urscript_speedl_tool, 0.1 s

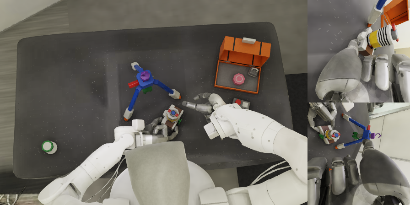R 136 1296 321, -80 60 9, -58 -72 -39, 68, tips -57 -58 199, -54 -137 198, -23 -77 97, -4 -81 91, 15 -88 82. L 57 1511 292, 49 31 82, 86 -2 -51, 59, tips -51 65 200, -50 137 199, -21 75 100, -1 76 94, 18 83 84. Camera 1538, 0 97 24, 100 0 0

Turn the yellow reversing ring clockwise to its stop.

speedl(in_tool([-0.008, -0.046, -0.001, 0.03, 0.22, -0.72]), a=5) # right
rq_move(66) # right
set_thumb([0.000, 0.000, 0.000]) # right
set_index([0.000, 0.000, 0.000]) # right
set_middle([0.000, 0.000, 0.000]) # right
set_ring([0.000, 0.000, 0.000]) # right
set_little([0.000, 0.000, 0.000]) # right
speedl(in_tool([0.000, 0.000, 0.000, 0.00, 0.00, 0.00]), a=5) # left
rq_move(144) # left
set_thumb([0.000, 0.000, 0.000]) # left
set_index([0.000, 0.000, 0.000]) # left
set_middle([0.000, 0.000, 0.000]) # left
set_ring([0.000, 0.000, 0.000]) # left
set_little([0.000, 0.000, 0.000]) # left
